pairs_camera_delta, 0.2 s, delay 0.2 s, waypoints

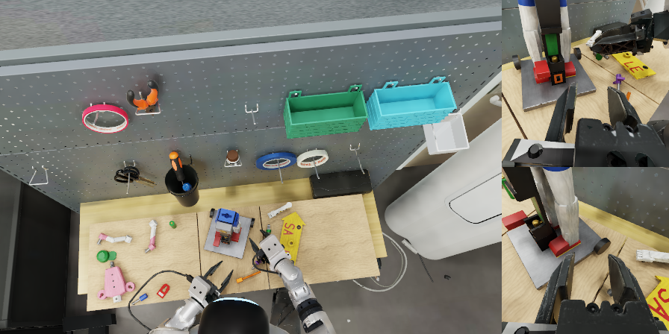R 18 209 1156, -55 -53 65, 81 -54 23, 37. L -73 293 1117, 60 -64 48, 78 61 -15, 35. Camera 1257, 1 -36 -93

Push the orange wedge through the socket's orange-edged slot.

R: position x=+1 y=+1 z=+1 rotation rx=-0.4 ry=-0.2 rz=-0.7 grip=+1 | L: position x=+5 y=+54 z=+18 rotation rx=-12.0 ry=-0.9 rz=+27.5 grip=-8
